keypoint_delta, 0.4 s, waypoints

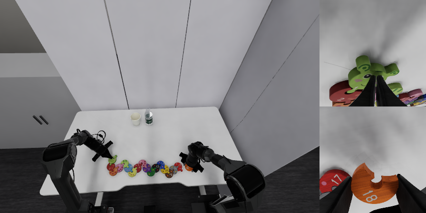R 184 830 302, 1 100 0, 77 -1 -64, 49. L -302 854 369, 52 84 -16, 65 -27 71, 0. Camera 880, 1 72 69, 100 -1 0

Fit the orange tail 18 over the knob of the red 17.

R474502497506501480504498515 L500503499498502498497501498
